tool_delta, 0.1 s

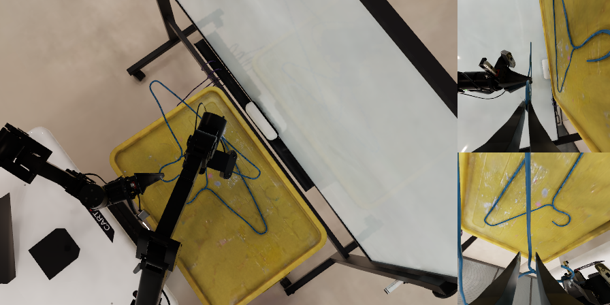R -93 1220 251, -16 98 10, -30 5 -95, 24. L -191 1221 198, 93 8 35, -14 98 13, 5. Camera 1304, 0 98 21, 100 0 0

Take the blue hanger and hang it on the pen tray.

R501501492500501500501 L500500500500500500495
